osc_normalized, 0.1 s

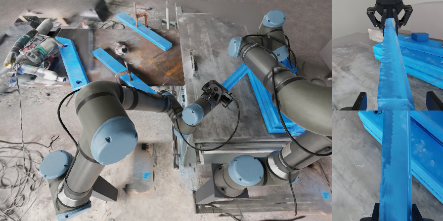R 594 -524 255, 30 -21 -93, -66 -75 -4, 40. L 381 -331 249, 71 -61 -34, -67 -74 -8, 79. Camera -188 -46 955, 52 -1 -85, 2 -100 2

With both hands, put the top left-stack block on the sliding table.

[0.000, 0.000, 0.000, 0.000, 0.000, 0.000, 1.00, 0.000, 0.000, 0.000, 0.000, 0.000, 0.000, -0.73]
